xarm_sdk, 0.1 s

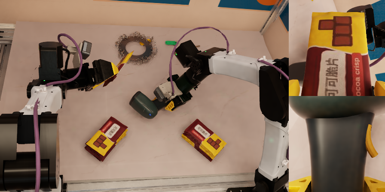R 334 -45 58, -7 50 -87, 85 49 21, 38. L 324 153 215, 35 -91 -22, -34 -35 87, 65. Camera -239 205 887, 58 -18 -80, -10 -98 14
right.set_servo_cartesian([333.7, -45.1, 57.5, 166.4, -27.1, 126.4])
right.set_gripper_position(350)
left.set_servo_cartesian([324.0, 152.8, 214.5, 104.2, -25.7, 15.1])
left.set_gripper_position(598)

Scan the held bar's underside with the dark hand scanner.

right.set_servo_cartesian([351.7, -49.3, 30.2, 171.5, -25.9, 119.8])
right.set_gripper_position(0)
left.set_servo_cartesian([324.1, 152.8, 214.5, 104.1, -25.7, 15.1])
left.set_gripper_position(214)
